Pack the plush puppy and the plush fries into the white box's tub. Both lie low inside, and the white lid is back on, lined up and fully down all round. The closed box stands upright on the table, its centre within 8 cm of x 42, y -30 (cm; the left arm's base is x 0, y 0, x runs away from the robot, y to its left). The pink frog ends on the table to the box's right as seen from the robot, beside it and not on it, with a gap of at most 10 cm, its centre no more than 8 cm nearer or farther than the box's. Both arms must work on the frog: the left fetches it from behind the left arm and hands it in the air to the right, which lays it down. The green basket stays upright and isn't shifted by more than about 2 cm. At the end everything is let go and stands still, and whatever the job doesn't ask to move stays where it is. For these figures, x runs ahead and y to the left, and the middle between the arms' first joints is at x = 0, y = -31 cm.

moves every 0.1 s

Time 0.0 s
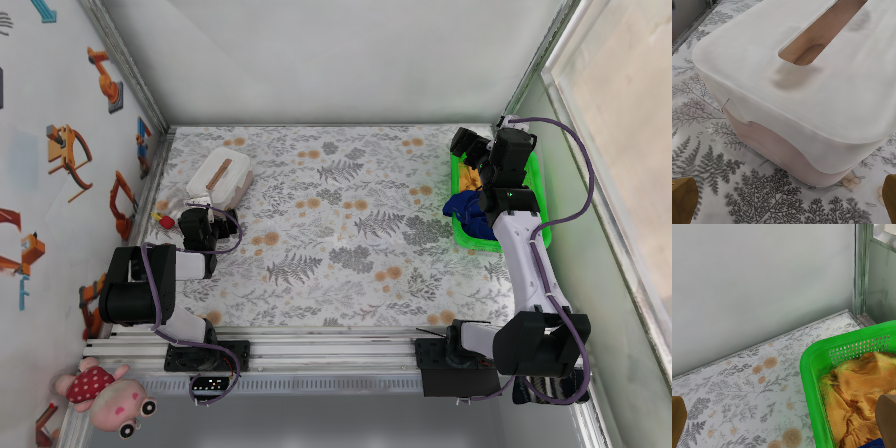C560 R584658395514536592593528475093 L412723387484547587598500519093

L500482500497502500477
L500464500494504501477
L499439502493507501489
L500425504492509501500
L498444504484513501500
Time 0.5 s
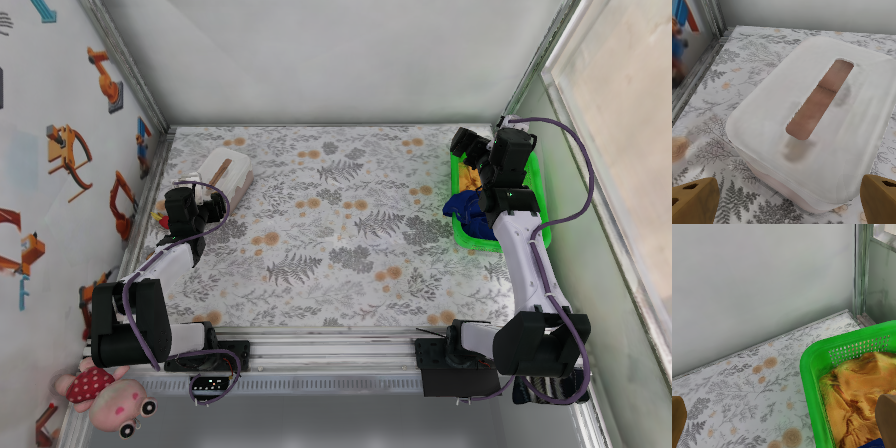C560 R584658395514536592593528475093 L410702390486547587599501515071

L497470502475516501500
L495497504470518501500
L495512507468520501500
L496520509469521501500
L496517510471521500500
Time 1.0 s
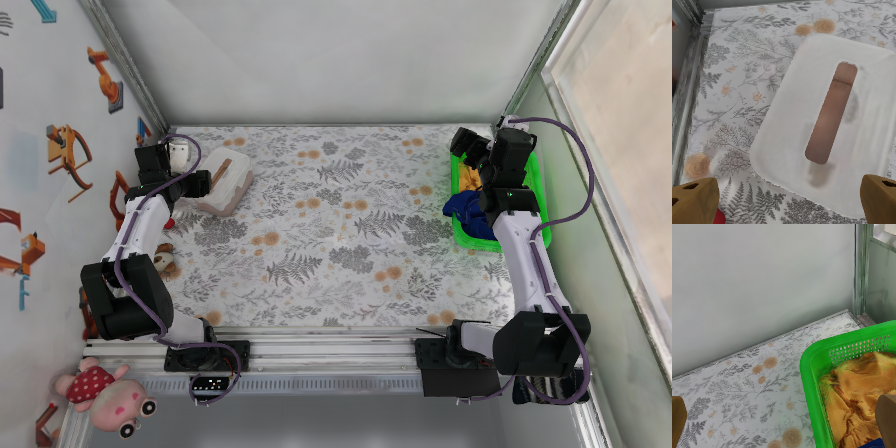C560 R584658395514536592593528475093 L404695398497571571600506498071

L495510512474521500500
L494507512475521500500
L499506503481516499500
L500508499482515498500
L501509496482514498500
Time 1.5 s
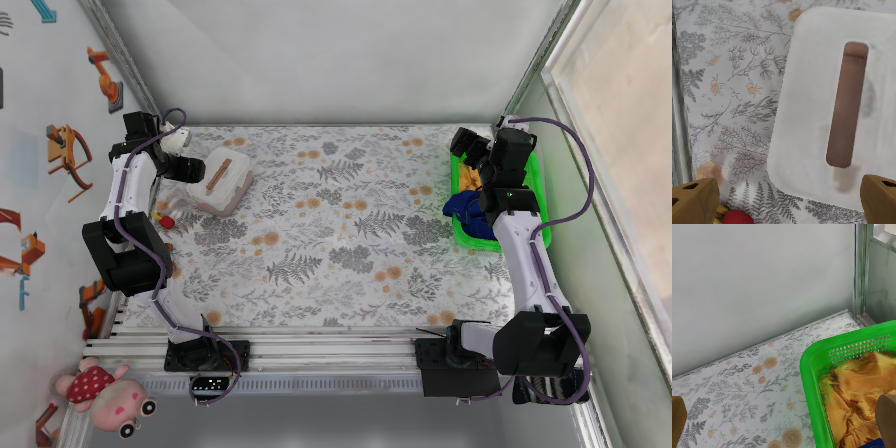C560 R584658395514536592593528475093 L400696406506585552597506479071

L498506503483513498500
L500506498487510498500
L503507495487509497500
L505507494487509497500
L504505499489508497500
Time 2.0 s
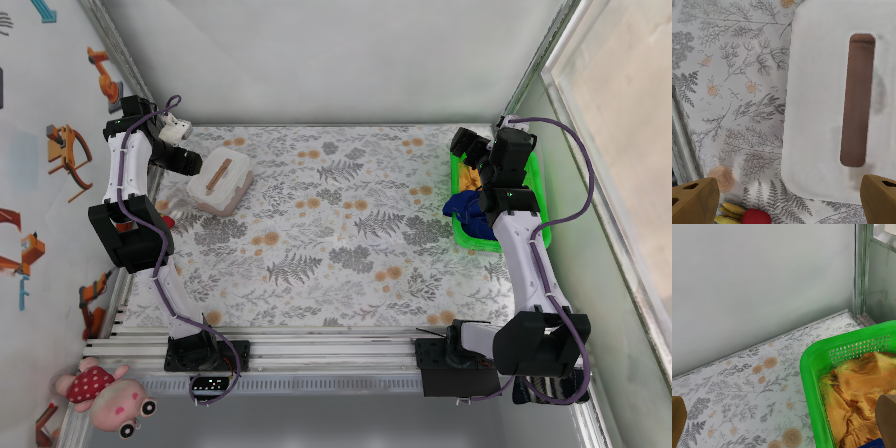C560 R584658395514536592593528475093 L397697410509591541595505469071

L508508495491507497500
L512509491493506496500
L514508492494505496500
L514508494495505496500
L514508495496505496500
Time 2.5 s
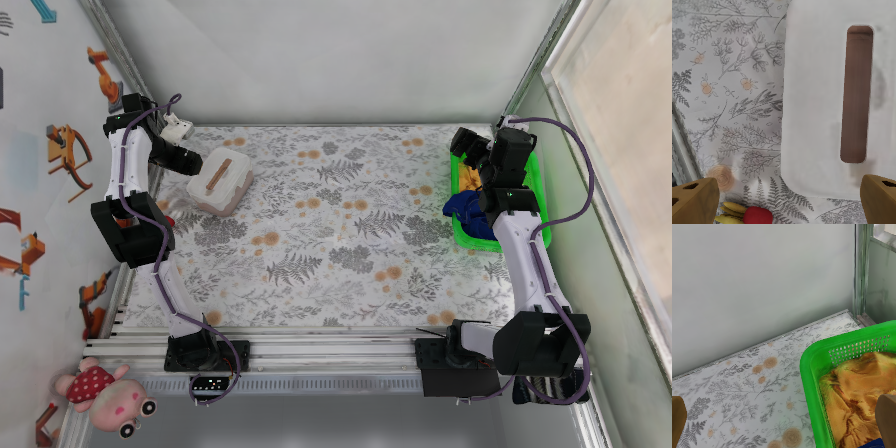C560 R584658395514536592593528475093 L398698410511592538594503466071

L513507495496504497500
L512507495496504497500
L511507495496503497500
L510507495496503497500
L509507495496503497500
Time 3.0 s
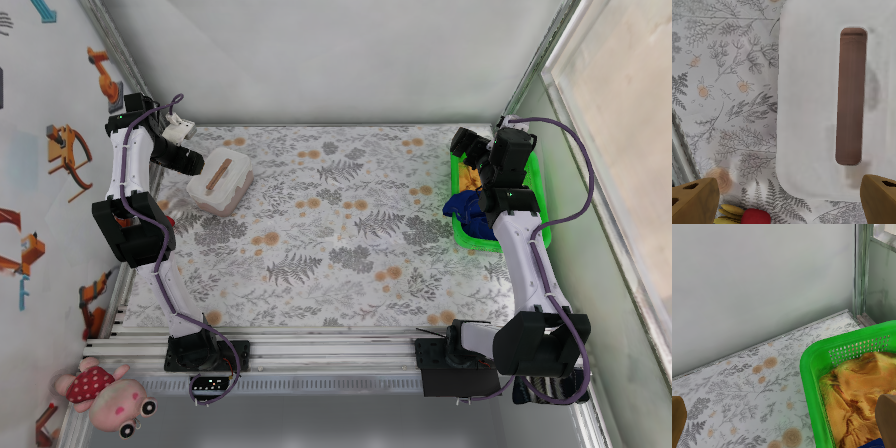C560 R584658395514536592593528475093 L399698410511592537593503464071

L508507495496503497500
L506507496497502497500
L504505497497501498500
L502503499
hold
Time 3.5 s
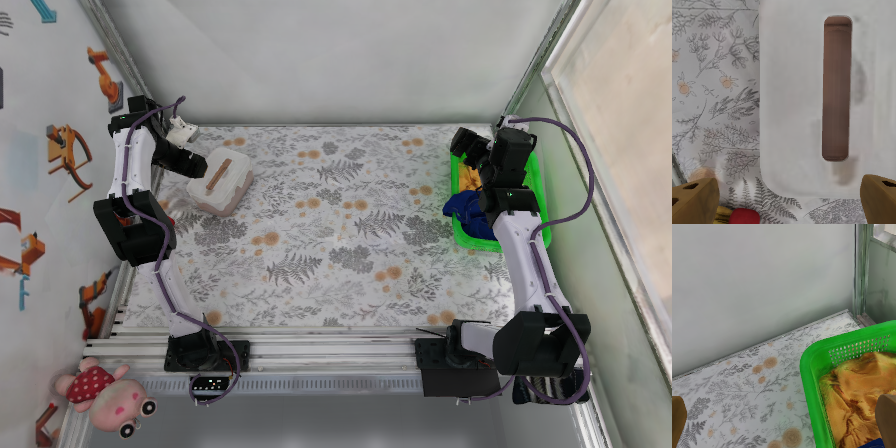C560 R584658395514536592593528475093 L401700408515593533593499462071

hold
L499496502
L499496502
L499496502
L499496502
L499496502
L499497501
L499498500
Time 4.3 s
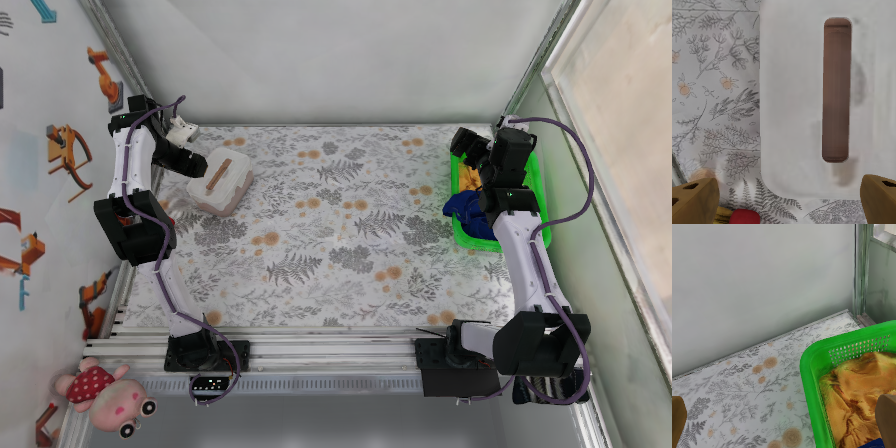C560 R584658395514536592593528475093 L401700409515593534593499462071

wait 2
L505508511
L510516521
L515524531501501500500
L515527533
L508520527
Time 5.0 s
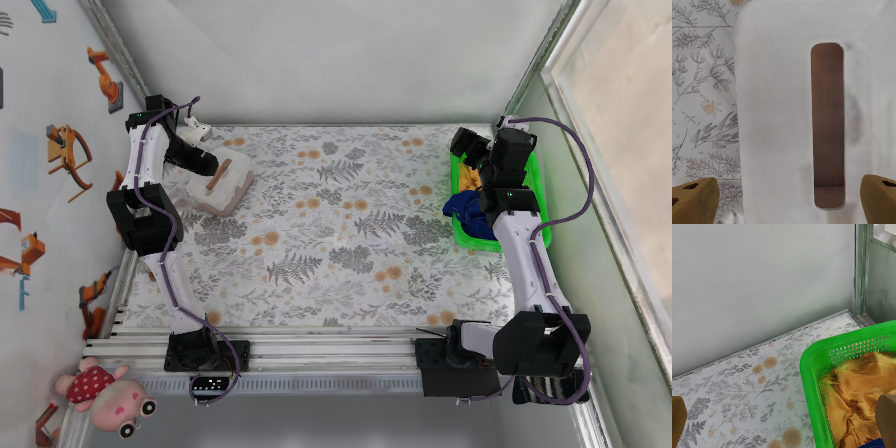C560 R584658395514536592593528475093 L407707415517594531591497458071

L501513522503497501500
L498510517503496501500
L496511514504497502500
L497515511503497502500
L497518509502497501500
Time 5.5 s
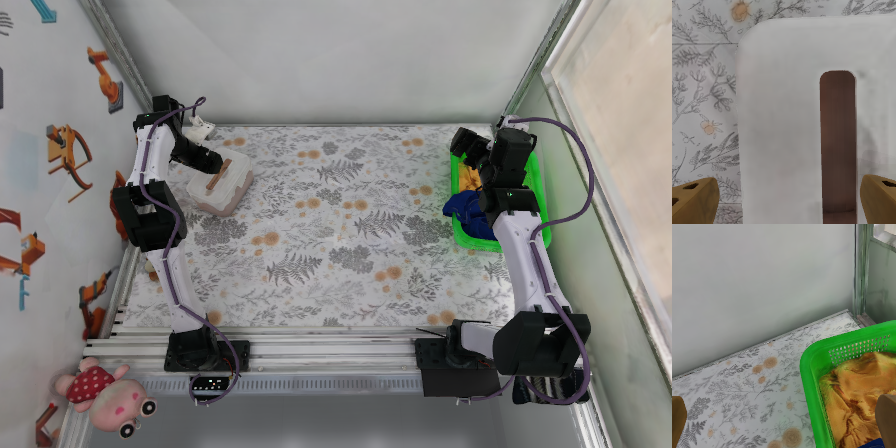C560 R584658395514536592593528475093 L408710419517593533591498459071

L497521505
L497520503
L496520503
L495520502
L493519502500497501500
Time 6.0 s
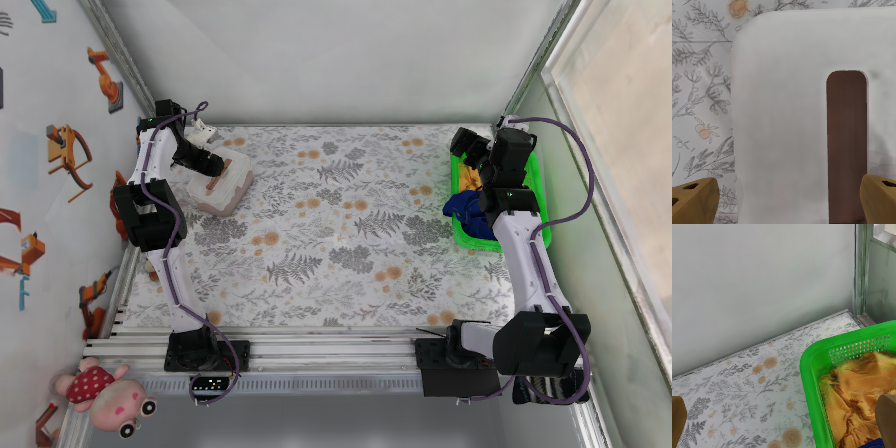C560 R584658395514536592593528475093 L408713420517593534591499459071

L493519501500497501500
L493516501500497501500
L494512502500497501500
L494509502
L494509502
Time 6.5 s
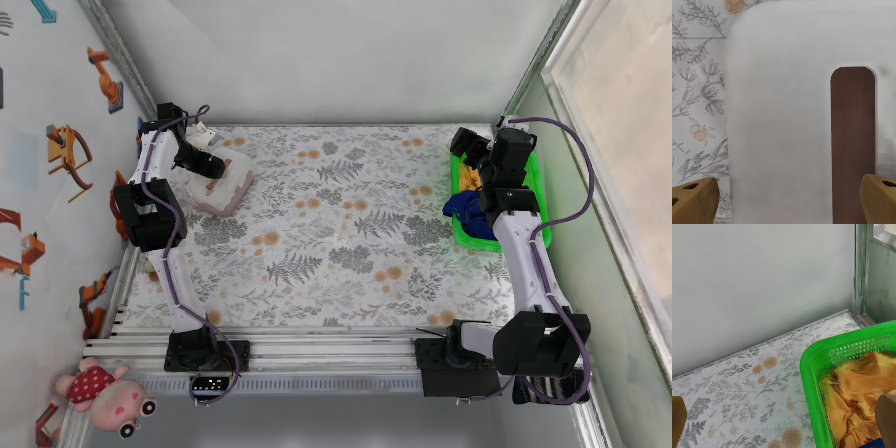C560 R584658395514536592593528475093 L408715420517593534591498459071

L494509501500497501500
L494509501500497501500
L495509500
L495506500
L496504501
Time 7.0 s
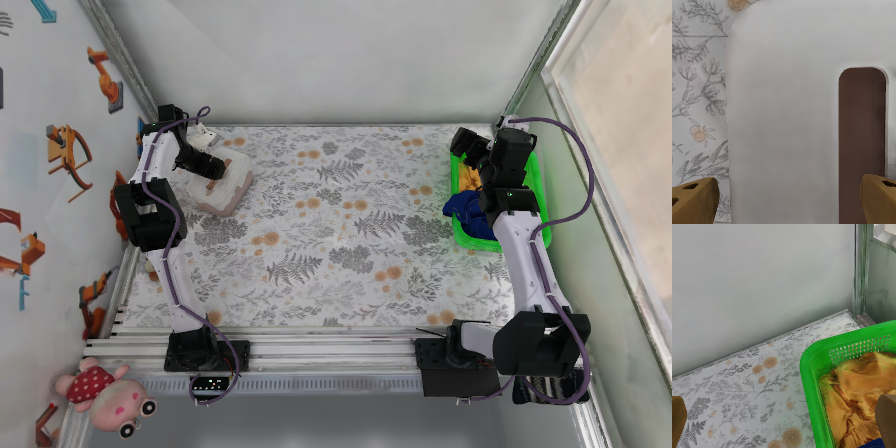C560 R584658395514536592593528475093 L407717420516593534592499460071

L497503500
L497503499
L498502499
hold
hold
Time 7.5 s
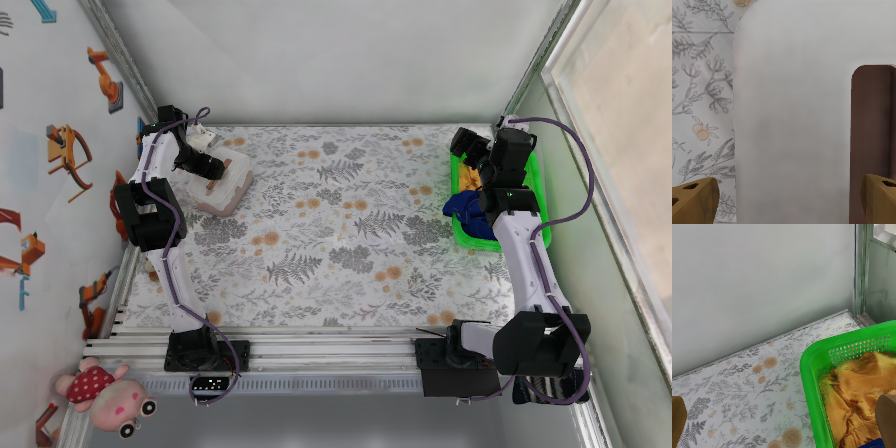C560 R584658395514536592593528475093 L406718420515593534592499461071

hold
hold
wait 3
L501499500500500500469
L501499499500500500469
L501499499500500500485
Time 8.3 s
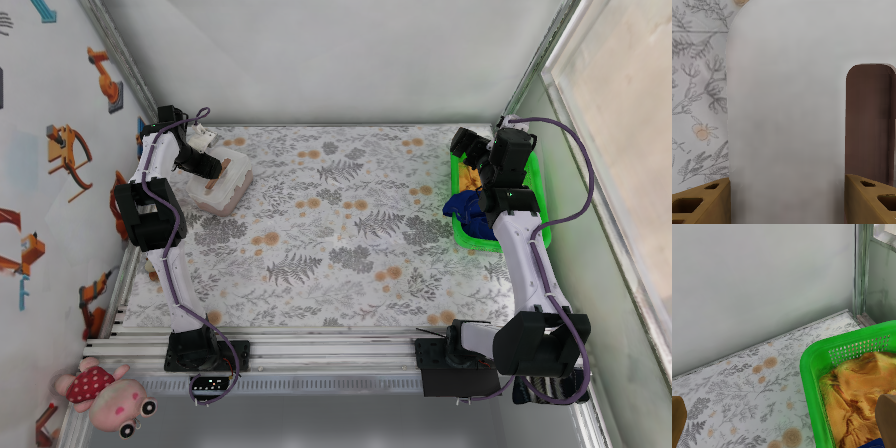C560 R584658395514536592593528475093 L406718420515593534592499461053

L501499500500500500489
L501499499500500500489
L500499499500500500489
L500493499
L500487499
L499474499501500500490
L499460501503500500490
L501447501505500501490
L503440499505500501490
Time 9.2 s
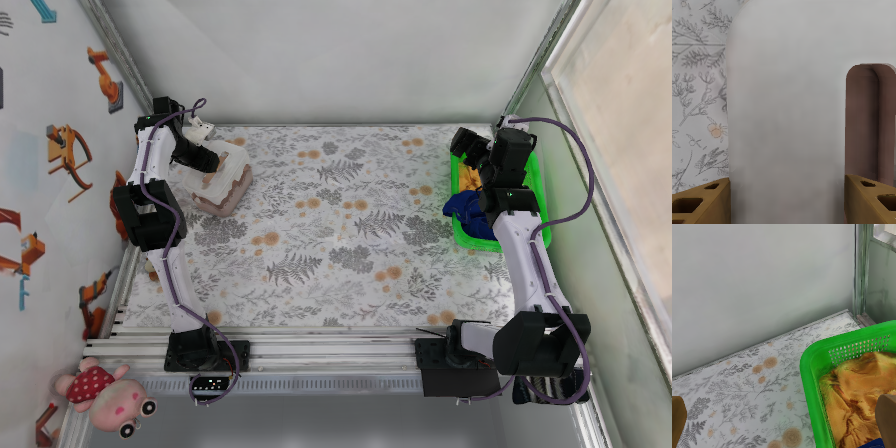C560 R584658395514536592593528475093 L406710421514592536592500461053

L517451490504499500490
L530463483503497500490
L539474477501497500490
L546475478503497500490
L544473483506496500490
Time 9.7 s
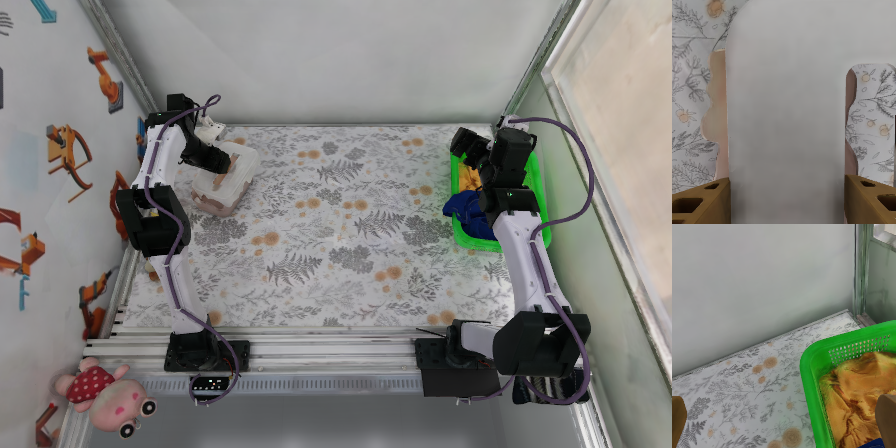C560 R584658395514536592593528475093 L418705413514594531593498463053

L540475485508494500490
L528475493509494500490
L529476494510494500490
L531477494510494500490
L537478489509494500490
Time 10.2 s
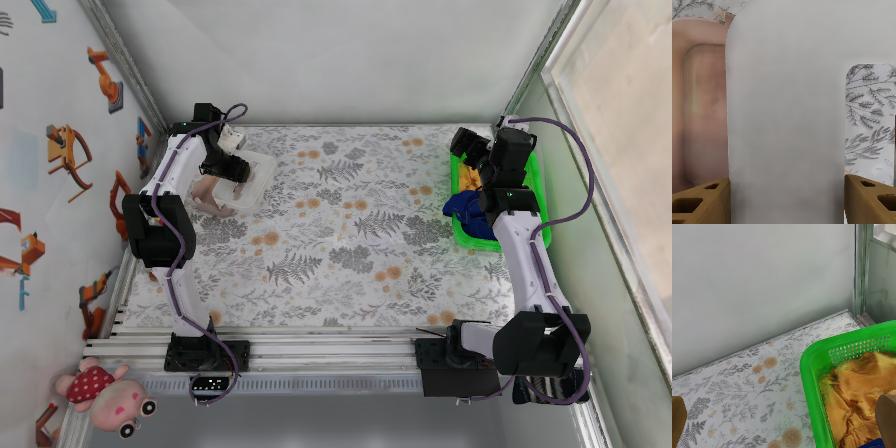C560 R584658395514536592593528475093 L431706406512594531595499468053

L532475494509495500490
L531475494510494499490
L531477493509493499490
L536480488508493499490
L531478492509495499490
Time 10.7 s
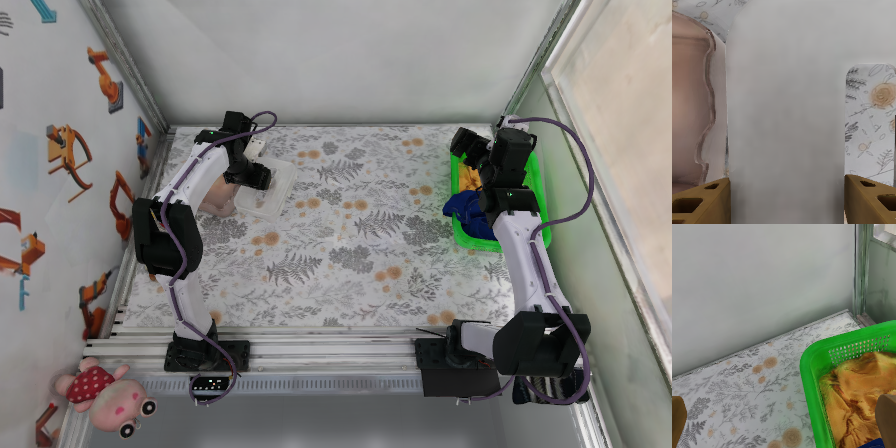C560 R584658395514536592593528475093 L446707400510595531596500471053

L531478492509495499490
L530478491509493499490
L535479489509493498490
L531479491509494498490
L531479491508494498490
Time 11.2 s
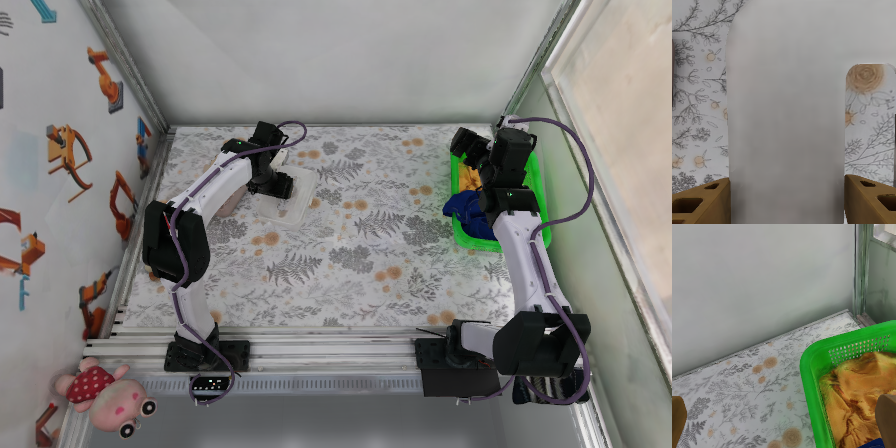C560 R584658395514536592593528475093 L460707394508595532597500475053

L530479492509493498490
L535480489508492498490
L530481491508494497490
L530482491507494497490
L530483491507493498490
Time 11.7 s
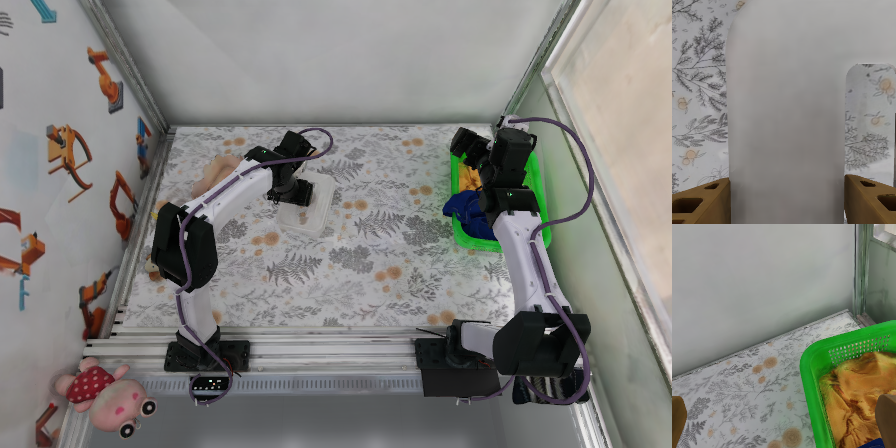C560 R584658395514536592593528475093 L473707388507594534598501479053

L535484489507492498490
L531485491506494498490
L532486492505494498490
L532489493505492499490
L536492491504492499490
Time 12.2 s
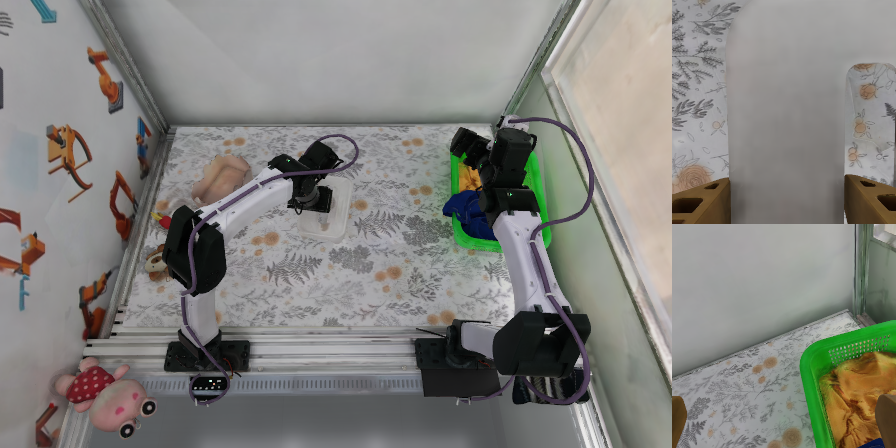C560 R584658395514536592593528475093 L487706382506593537599499484053

L530494490503494500490
L530493490502494500490
L529492490503493500490
L535492488503492500490
L529493488502494500490
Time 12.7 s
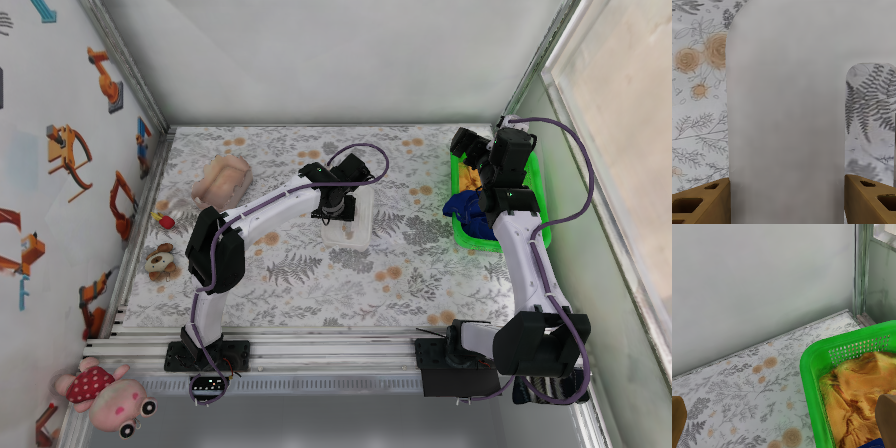C560 R584658395514536592593528475093 L501707376506593537599499488053

L529494488502494500490
L528495488502493501490
L534495487503493501490
L528495487503495501490
L526500486502495501490
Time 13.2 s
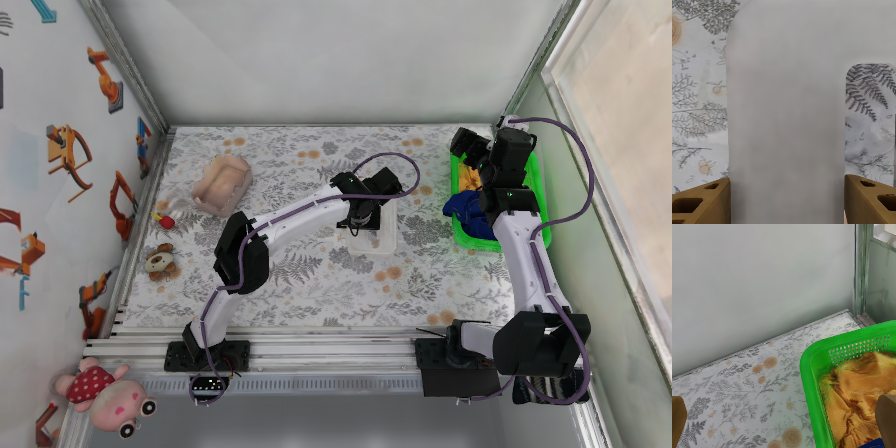C560 R584658395514536592593528475093 L516708370506593537600497493053

L524504487502493502490
L529508488502493502490
L521506490502495502490
L511515492501496503490
L502521497502496503490
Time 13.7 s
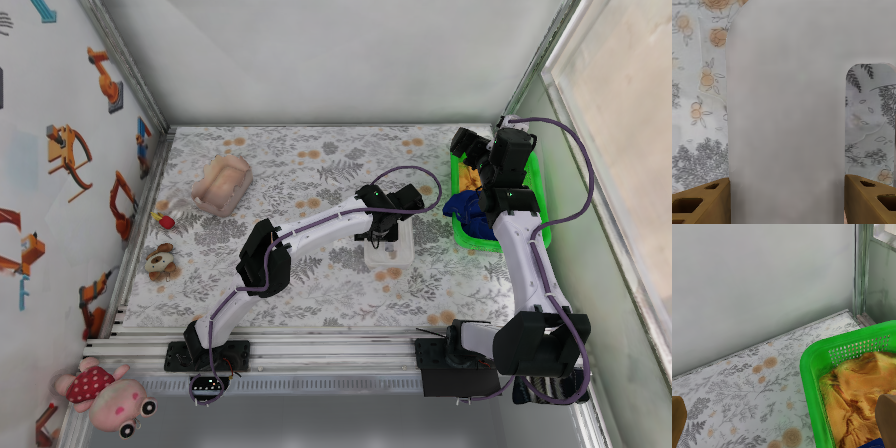C560 R584658395514536592593528475093 L525714365503593536600498497053

L502525500502497503490
L500530501502498503490
L502529502502499502490
L503523502503499501490
L505517503504500500490
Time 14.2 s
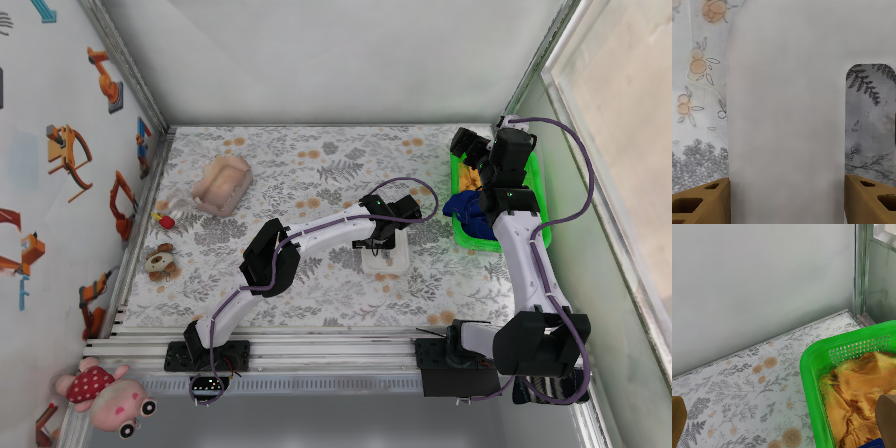C560 R584658395514536592593528475093 L524725364499594534600501500053

L505513504504500500490
L504509503504500500490
L503508503504500500490
L501509502503500501490
L501510502503500501490
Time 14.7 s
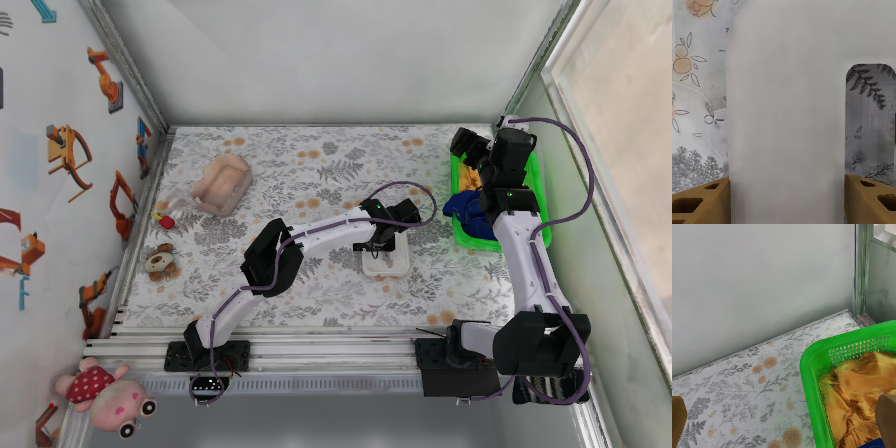C560 R584658395514536592593528475093 L525728365500594535600500500053

L502509502503500501490
L501510502503500501490
L501508501503500501490
L500506501503500502490
L501503502503500501490
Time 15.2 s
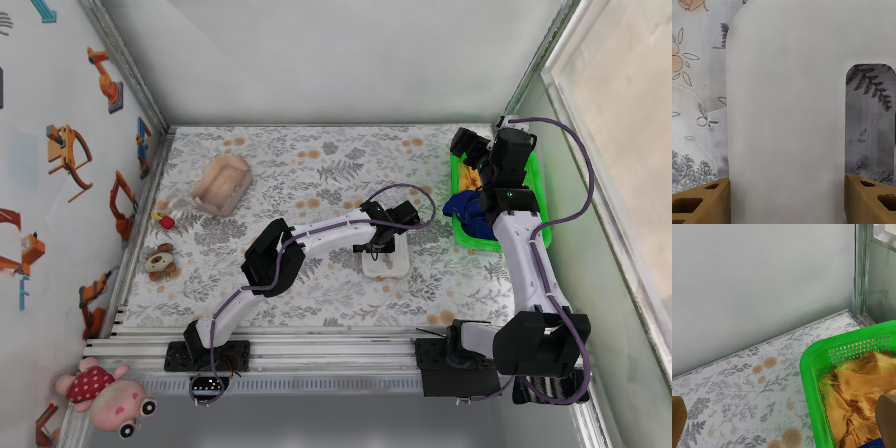C560 R584658395514536592593528475093 L525730365500594535600500500053

L501502502503500501490
L501502502503500501490
L500502501503500502490
L500502501
L500502500
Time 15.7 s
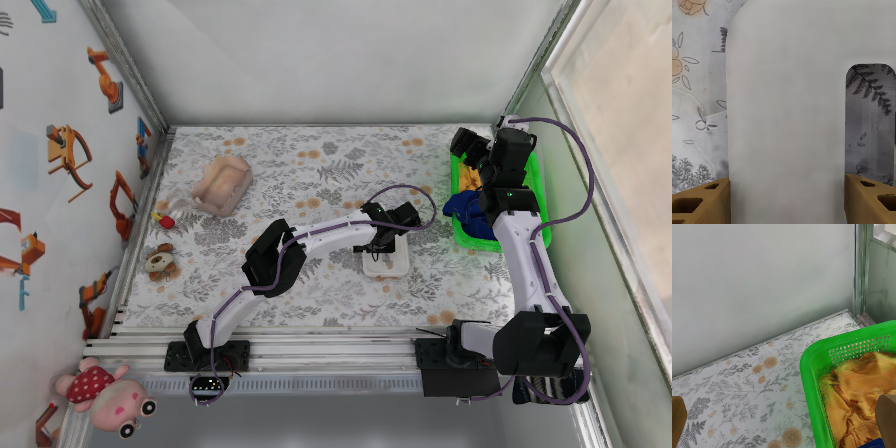C560 R584658395514536592593528475093 L525731365499593537600501500053

hold
hold
hold
hold
L500499500500500500514
L500499501500500500508
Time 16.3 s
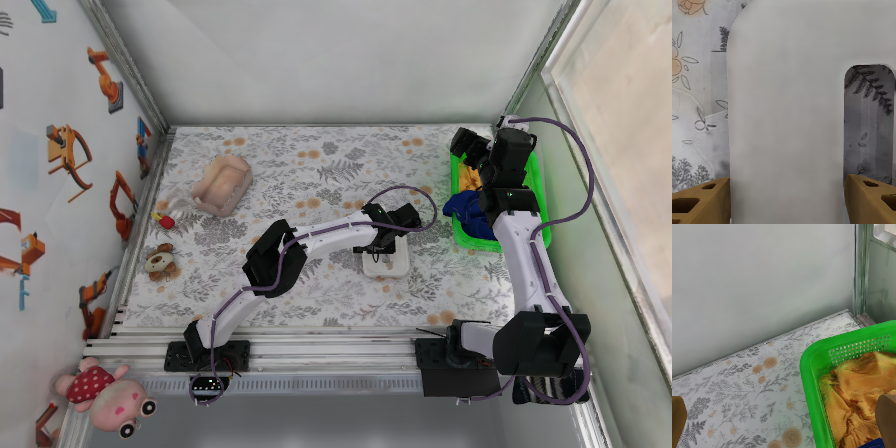C560 R584658395514536592593528475093 L525731365499593538600502500059

hold
hold
hold
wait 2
L501491500
L501482501
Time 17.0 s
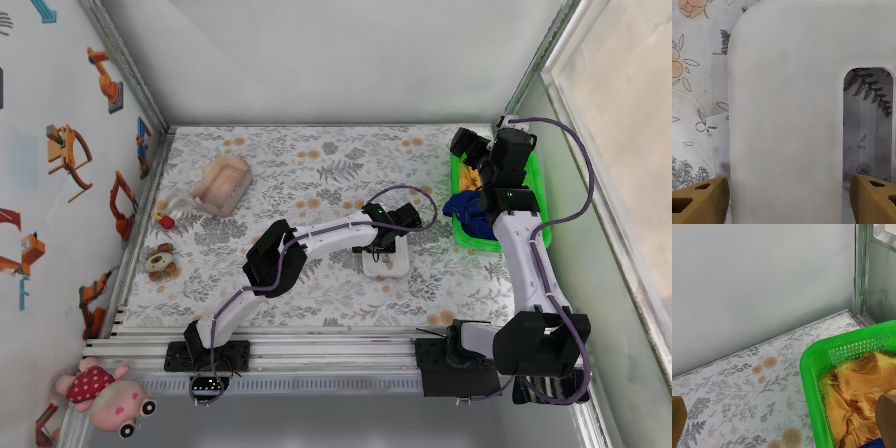C560 R584658395514536592593528475093 L526730366499592538600501500060

L502469501500500498500
L499461499
L491448498500501499500
L486435498501501498500
L471442502501502499490
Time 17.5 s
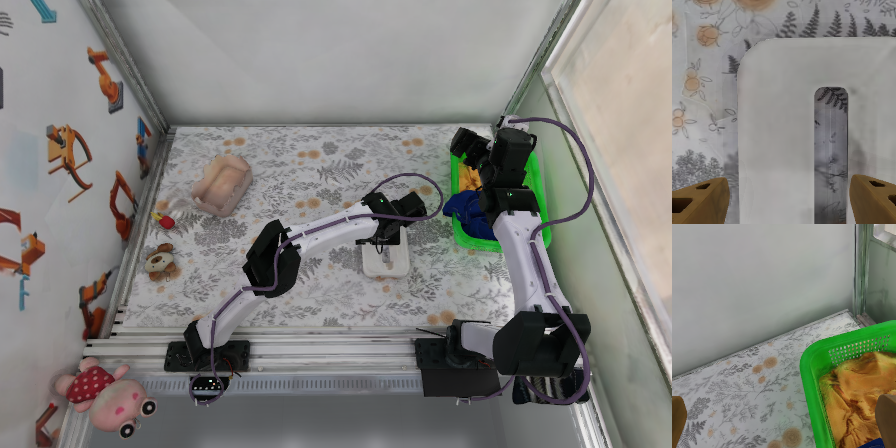C560 R584658395514536592593528475093 L527719367501592539600499500058

L460444507501503497490
L452449511501504497495
L462463510501504497500
L466476510500506497500
L467486508500507497500
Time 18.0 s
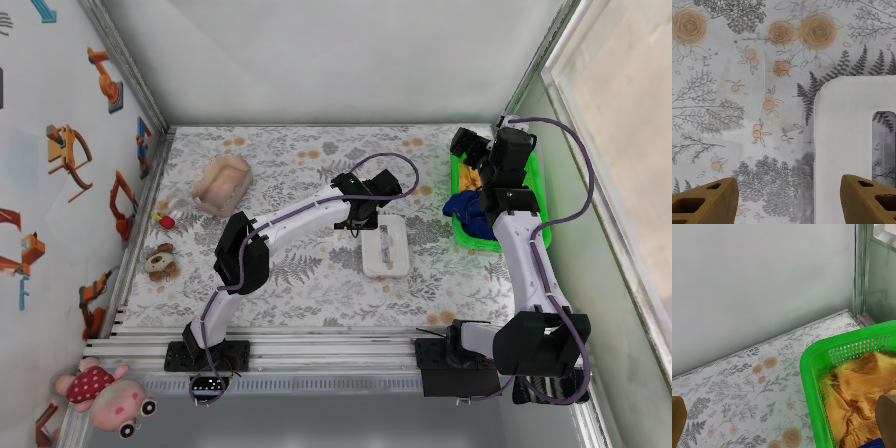C560 R584658395514536592593528475093 L511709371499592539600501499051

L463488509500508497500
L472481510501507495500
L473477514503507493500
L472478513503508493500
L465482512502509494500
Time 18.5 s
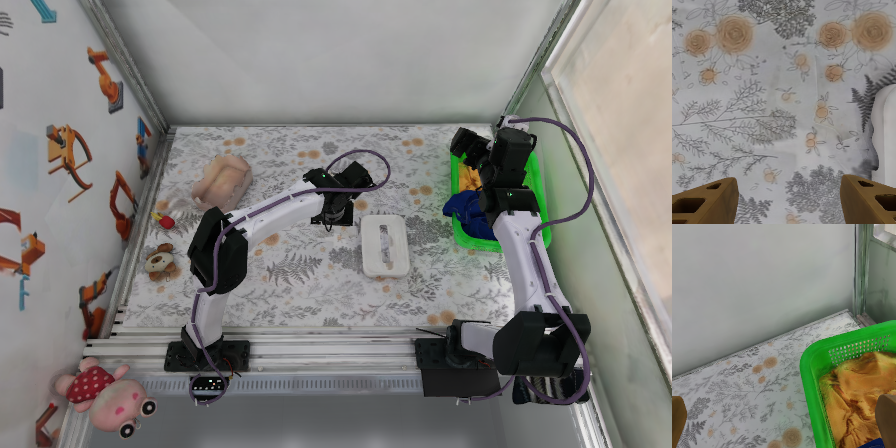C560 R584658395514536592593528475093 L496710375499593537600503494051

L474482510502507494500
L473482512503507493500
L472482512503508493500
L466484511503509494500
L473482510503508494500
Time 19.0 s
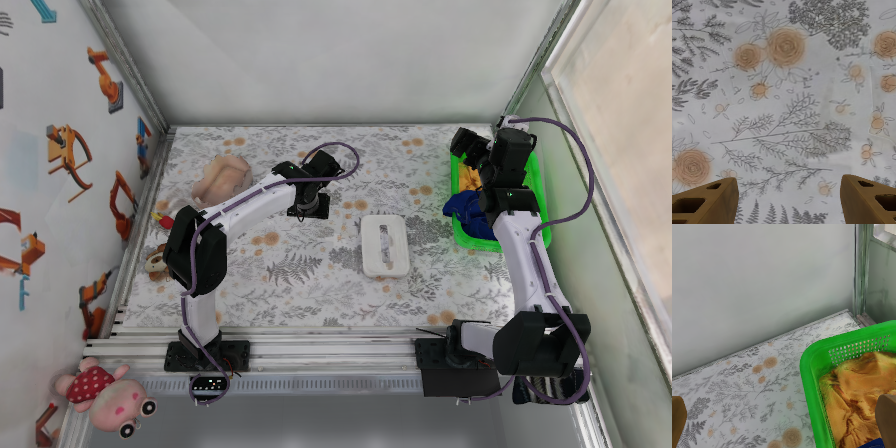C560 R584658395514536592593528475093 L481710381501594535600502491051

L474482511504509494500
L473483511504509494500
L467485511503510494500
L473483510504508495500
L473483511504509495500
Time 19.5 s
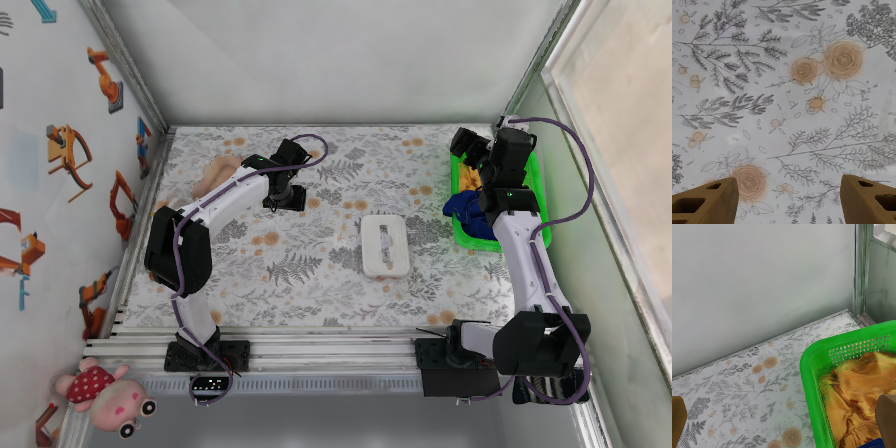C560 R584658395514536592593528475093 L467710386502594534599502488051

L473483510505510495500
L468485510504510494500
L474484509505508495500
L475483510505509495500
L475483510505510495500
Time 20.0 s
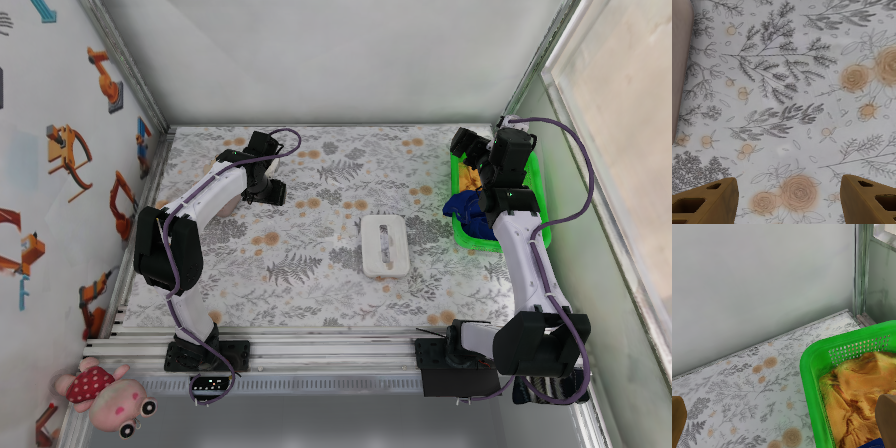C560 R584658395514536592593528475093 L453710391504594533598502483051

L469484511505510495500
L474483510505508495500
L475484511506509495500
L475484512506510495500
L471484515506511495500
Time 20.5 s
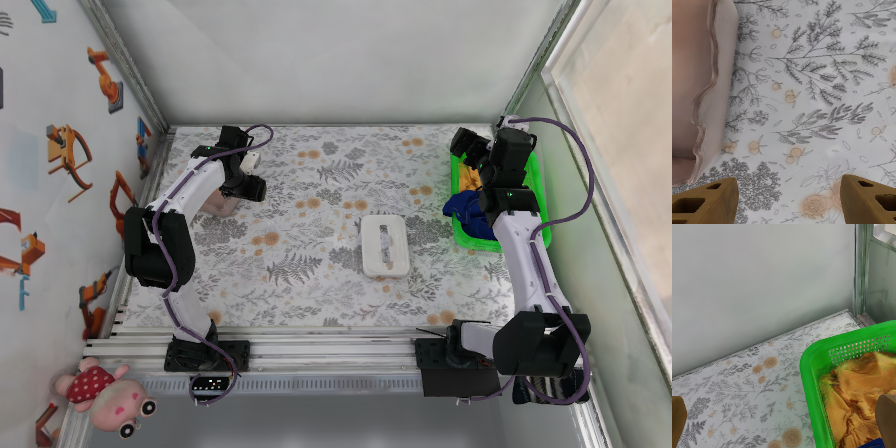C560 R584658395514536592593528475093 L439711395506595532598501478051

L476484515506509495500
L477484517505509496500
L476489517504510496500
L471493516502511496500
L475495509501509496500
